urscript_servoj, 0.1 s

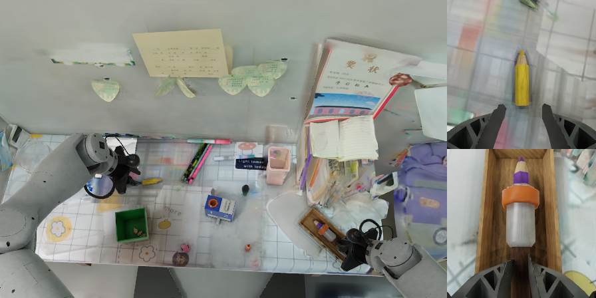R joints -8 0 -39 -99 48 7 24, 305 -359 23, 33 37 -87, 75 -66 0, 15. L joints 9 -41 26 -65 -41 10 -50, 479 265 55, 7 -33 -94, -98 -21 0, 38. Camera 66 -32 1227, 41 2 -91, 4 -100 -1
servoj([-0.1478, 0.0040, -0.6742, -1.7272, 0.8372, 0.1229, 0.4144]) # right
rq_move(209) # right
servoj([0.1511, -0.7144, 0.4563, -1.1428, -0.7197, 0.1784, -0.8708]) # left
rq_move(137) # left

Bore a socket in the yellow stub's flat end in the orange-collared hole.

servoj([-0.1492, 0.0040, -0.6759, -1.7259, 0.8374, 0.1215, 0.4135]) # right
rq_move(163) # right
servoj([0.1643, -0.7245, 0.4549, -1.1332, -0.7240, 0.1751, -0.8650]) # left
rq_move(136) # left
